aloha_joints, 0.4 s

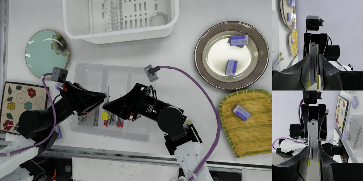R joints 26 91 29 61 -41 90, 269 -15 186, 38 93 -2, -2 -1 -100, 17. L joints -32 91 28 61 23 -90, 293 9 185, 58 -82 -2, 2 -1 100, 17. Camera 298 -197 707, 2 20 -98, 1 -98 -20
[-0.559, 1.584, 0.488, 1.073, 0.398, -1.573, 0.18, 0.462, 1.593, 0.508, 1.060, -0.707, 1.562, 0.18]

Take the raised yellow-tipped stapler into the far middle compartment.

[-0.562, 1.586, 0.484, 1.080, 0.395, -1.573, 0.03, 0.462, 1.589, 0.509, 1.056, -0.705, 1.563, 0.40]
